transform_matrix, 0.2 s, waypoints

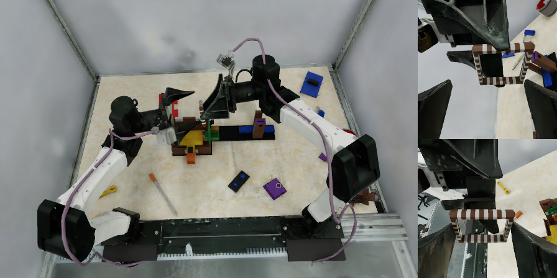R 273 35 340, -8 99 -6, 82 3 -58, 68. L 279 66 340, 13 -99 4, -53 -10 -84, 89. Camera -194 7 963, 51 2 -86, -2 -100 -4
right matrix: 0.573 0.816 -0.082 0.273 0.095 0.034 0.995 0.035 0.814 -0.577 -0.058 0.340; gripper: 0.068
left matrix: -0.839 -0.528 0.131 0.279 -0.091 -0.101 -0.991 0.066 0.537 -0.843 0.037 0.340; gripper: 0.089

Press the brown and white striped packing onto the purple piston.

right matrix: 0.566 0.821 -0.078 0.275 0.087 0.035 0.996 0.036 0.820 -0.570 -0.052 0.343; gripper: 0.028
left matrix: -0.832 -0.545 0.101 0.267 -0.070 -0.078 -0.994 0.076 0.550 -0.835 0.027 0.335; gripper: 0.090
